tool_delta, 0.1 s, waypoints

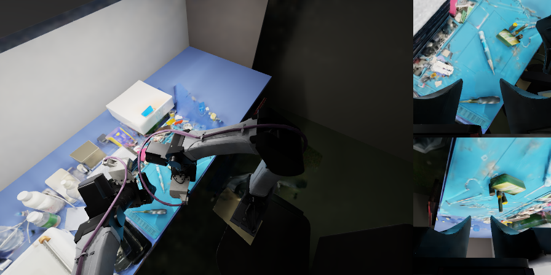R -75 630 310, -2 97 25, -100 -4 7, 35. L -220 621 192, 13 67 74, 97 -25 6, 68. Camera 703, 0 83 55, 100 0 0

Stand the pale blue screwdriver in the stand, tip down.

R495495501498524517501 L517502511512485490495
